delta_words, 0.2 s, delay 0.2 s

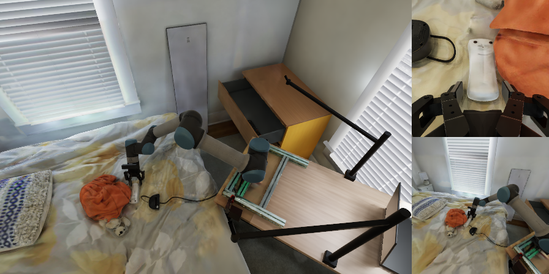R -469 1373 772, 5 79 -62, -100 9 3, 56. Camera 1393, 0 76 65, 100 0 0

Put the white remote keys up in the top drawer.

R down 4 near 4 close 42
